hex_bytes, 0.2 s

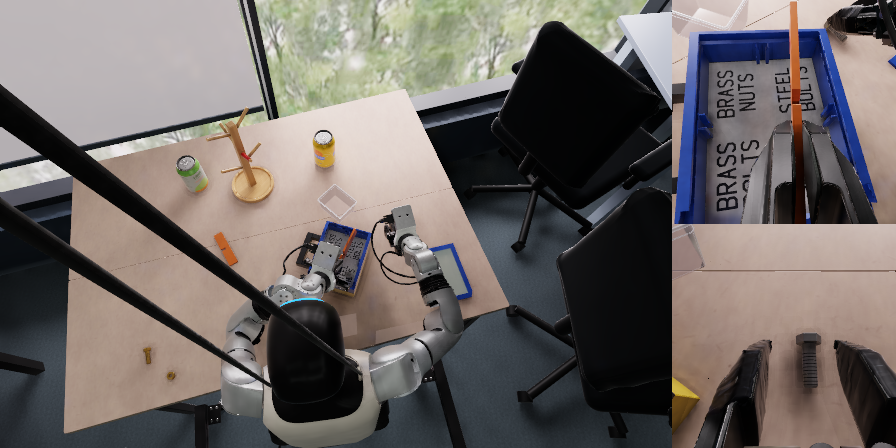R 137 997 510, -21 60 77, 97 1 26, 37. L -12 933 381, 40 58 71, 90 -10 -43, 5. Camera 1041, -2 89 46, 100 2 0

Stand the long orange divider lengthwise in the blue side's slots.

7FF8007FB80A80A8028A981D7D485393872C7FDFFF
